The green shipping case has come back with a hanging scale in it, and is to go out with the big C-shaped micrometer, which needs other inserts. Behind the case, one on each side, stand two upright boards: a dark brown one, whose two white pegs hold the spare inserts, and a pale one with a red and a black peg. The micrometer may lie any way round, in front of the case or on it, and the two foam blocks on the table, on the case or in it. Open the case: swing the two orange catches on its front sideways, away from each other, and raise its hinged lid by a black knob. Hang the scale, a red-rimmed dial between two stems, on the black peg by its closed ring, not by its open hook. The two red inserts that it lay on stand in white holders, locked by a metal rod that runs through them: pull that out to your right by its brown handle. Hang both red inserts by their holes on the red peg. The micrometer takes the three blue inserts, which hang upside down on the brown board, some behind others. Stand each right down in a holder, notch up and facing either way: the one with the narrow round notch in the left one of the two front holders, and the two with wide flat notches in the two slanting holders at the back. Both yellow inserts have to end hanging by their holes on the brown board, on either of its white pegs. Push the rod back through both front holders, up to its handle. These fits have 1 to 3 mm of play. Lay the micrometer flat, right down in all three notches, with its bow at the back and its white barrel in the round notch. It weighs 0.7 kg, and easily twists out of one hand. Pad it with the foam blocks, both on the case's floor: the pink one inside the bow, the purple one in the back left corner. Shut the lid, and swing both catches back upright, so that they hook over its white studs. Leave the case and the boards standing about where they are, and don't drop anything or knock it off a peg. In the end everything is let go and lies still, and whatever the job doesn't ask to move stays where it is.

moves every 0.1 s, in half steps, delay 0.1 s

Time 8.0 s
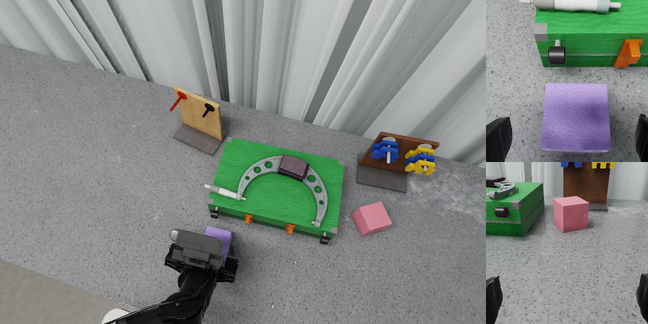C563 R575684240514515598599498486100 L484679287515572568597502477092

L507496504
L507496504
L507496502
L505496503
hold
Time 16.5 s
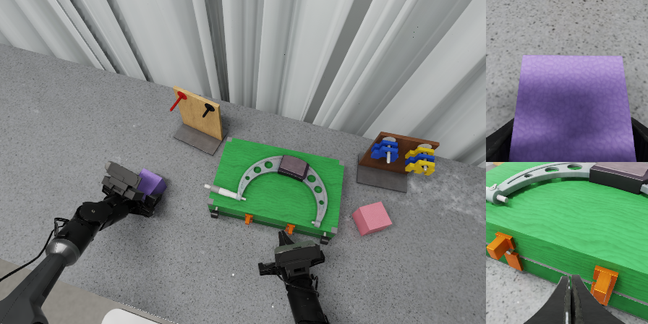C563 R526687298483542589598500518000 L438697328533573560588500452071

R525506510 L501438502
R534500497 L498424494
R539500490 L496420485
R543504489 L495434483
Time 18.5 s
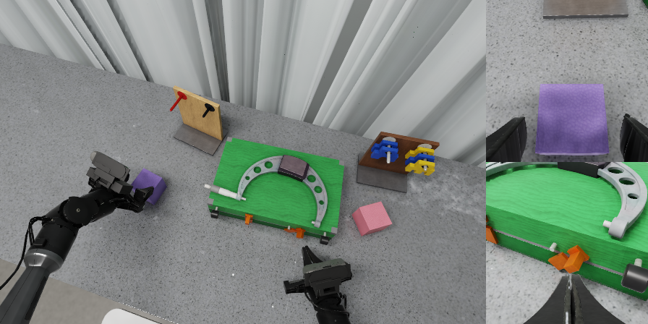C563 R539686288483542589598500519000 L437681326533572561588500452071

hold
hold
hold
hold
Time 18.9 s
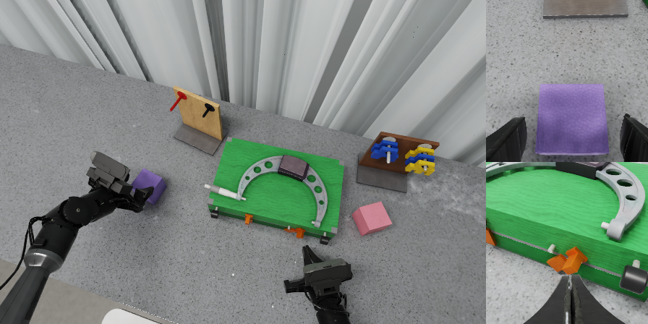C563 R539686288483541590598500518000 L437681326533572561588500452071

hold
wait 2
R505480495490496503540 L550488503499506502481
R508460492479490506540 L602476504495512503481
R515444500470488504540 L638470507493514504491
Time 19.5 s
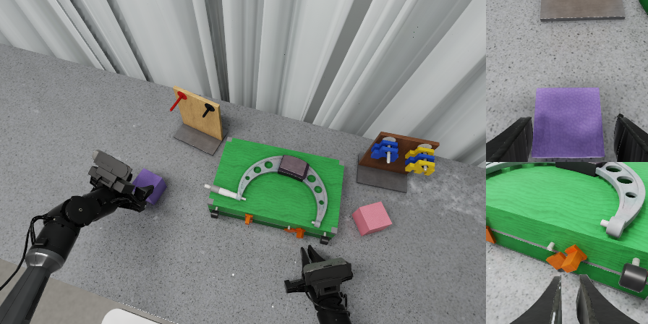C563 R539686288483543589598500518011 L438680327533572561587501451062

R519440509465490501524 L647476507491514505500
R526448526464492495510 L645480507489514507500
R533458539461498494500 L645478509490514509500
R534470551463500491500 L646476511492514508500
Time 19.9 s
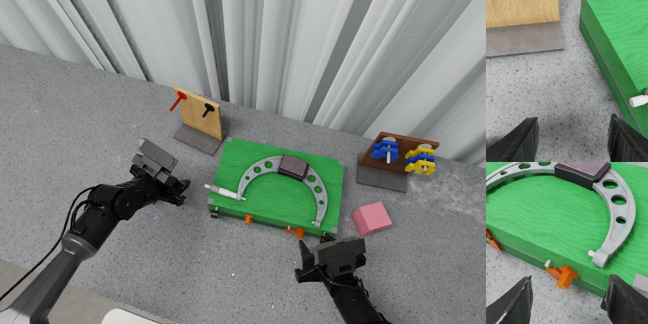C563 R542676291478556580597505523054 L463674327538575554582500443053

R531474556465502493500 L644474511494516508500
R529476561469502492500 L639474511496516507500
R527474561473504491500 L633472508496514509500
R522474560477504492500 L608488509498512509500
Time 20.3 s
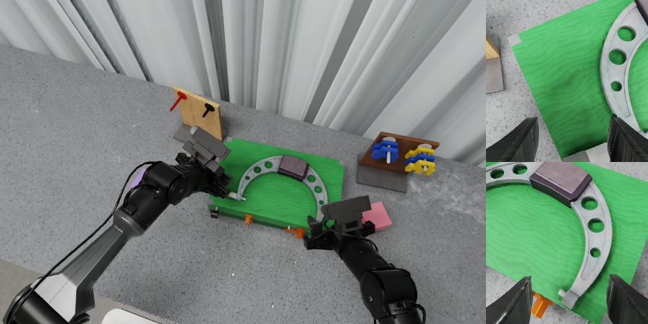C563 R547670304482571568597502523054 L492670329540580545575499434053

R521474556479506491500 L581500509502508506500
R519484549484506494500 L544514511503504503500
R517492539488506495500 L520516511
R513502517491504498500 L503504512506500500500
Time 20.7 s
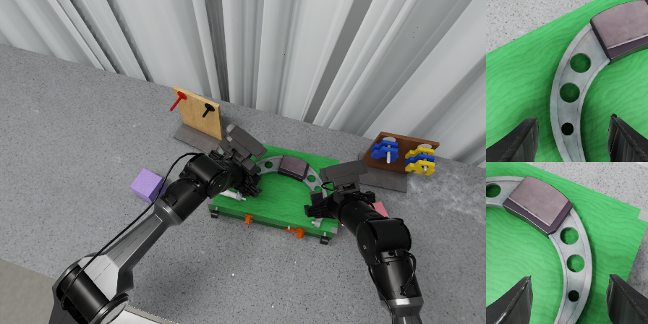C563 R550669317488578561598499521054 L506673329540583539572498430053

R509506502 L499490511510500499500
R506496490 L498482509510500499500
R507484486 L498482509510500499500
R506476484 L496482509510500499500
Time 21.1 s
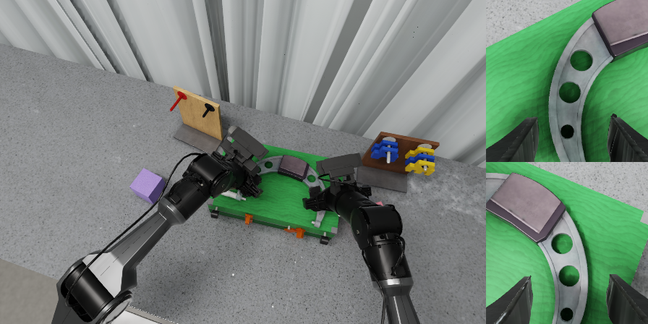C563 R551674320489581558598498520054 L506675330539584538572498430053

R506474484 L496482509510500499500
R506474484 L498482507508500498500
R506474484 L499484502506500498500
R504476484 L498486501
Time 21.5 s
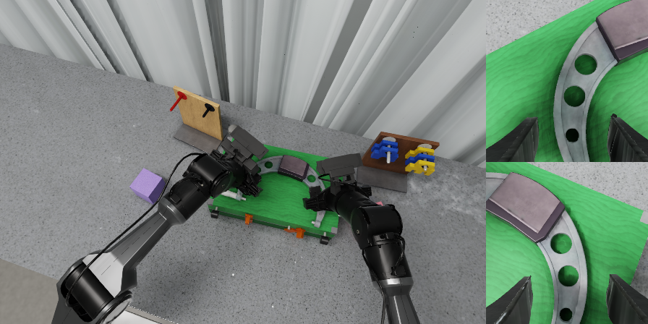C563 R551674320489580558598498520054 L506674331539583540572500430053

R502482485 L498490501
R499492490 L500494500
R498500494
R499504498
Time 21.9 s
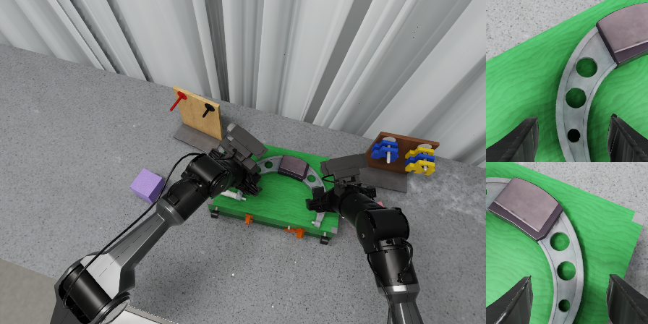C563 R552670319489580559598498520054 L506673331539582542572501430053

hold
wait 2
R497516505 L502510501
R496530509 L503520505
R495540514499500498500 L506530507
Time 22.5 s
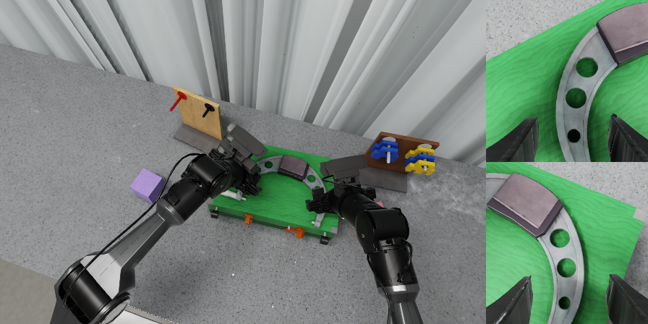C563 R552672318490581558598499519054 L506673331539582542572501430053

R495544520 L506534509
R493544520499500498500 L508536508502500499500
R491540519 L508538508
R490530515 L508536508
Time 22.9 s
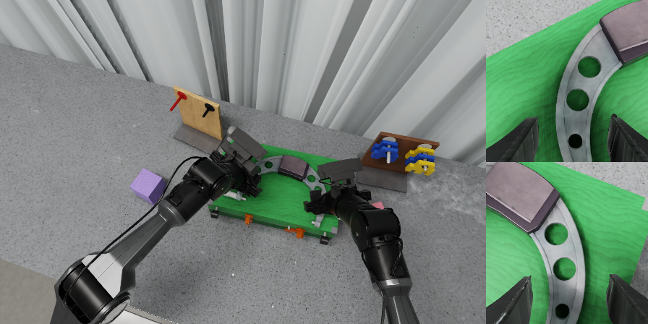C563 R552679320490582557598499519054 L506677332540581543572501431053

R491522513 L508530506
R492512510 L507522504
R492506510 L505518503
R494504508 L504516501
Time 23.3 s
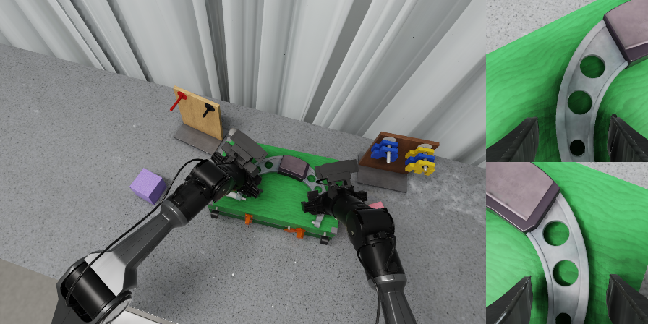C563 R551682320490582556598499518054 L507679333540580544572501431053

R494502508 L504516501
R494502508 L504516501
R494502508 L502512501
R495500505 L502508499
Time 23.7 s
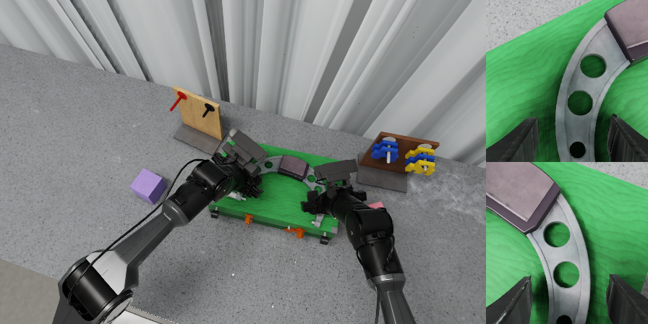C563 R551682321490582557598499519054 L507680333540581543572501431053

R497500503
hold
hold
hold
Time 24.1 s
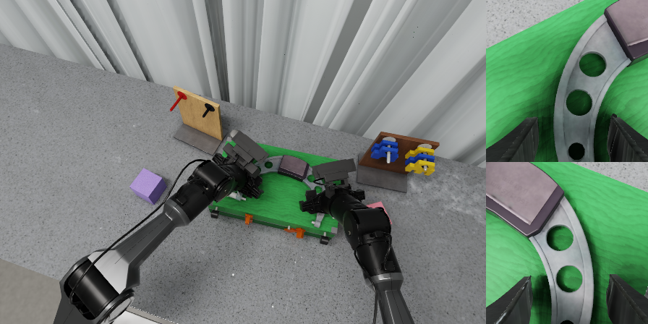C563 R550682321490581557598498519054 L507681333540581543572501431053

hold
R500500500498500501461 L500500500500502500460
R500500500498500501461 L500500500500502500460
R500500500500500500475 L500500500500502500475
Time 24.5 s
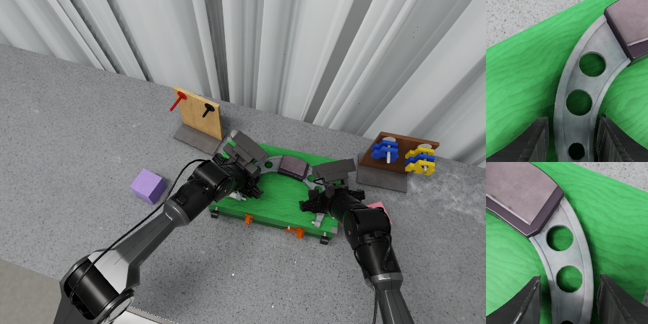C563 R550682321490581557598498519038 L507681333540581543572501430034

R502498499500500500481 L498500501500500500483
R502498499500500500481 L498500501500500500483
R502500499500500500481 L500500500500500500483
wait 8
R502486499 L498488501
R502474499 L498476501
R502458499 L499458498
R502440499 L499442498
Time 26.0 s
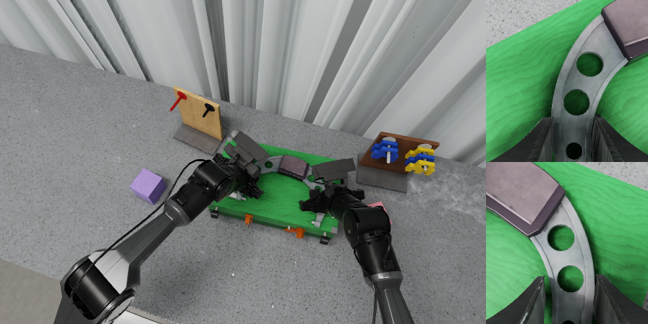C563 R550682321490582556598499519035 L508681333540582542571501430030

R501434502 L498434501
R501430504508500500490 L499432502
R502442506510498499490 L499444502505500497490
R500454508510498499490 L499456504507500496490
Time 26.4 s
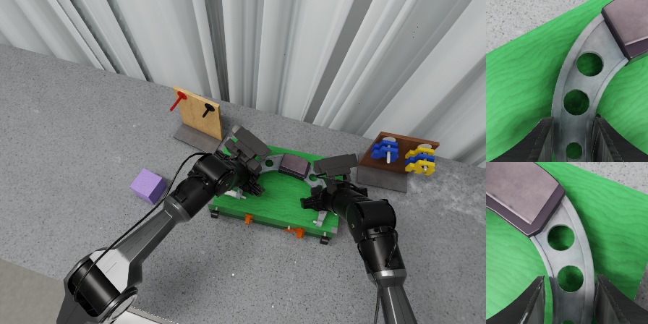C563 R550678320490584553598500519035 L508676332539583539571500430030

R500462508510500499490 L499462504507500496490
R500464508510498499490 L499466504507500496490
R500464508510498499490 L499466504507500496490
R500464508512500499490 L499466504507500496490
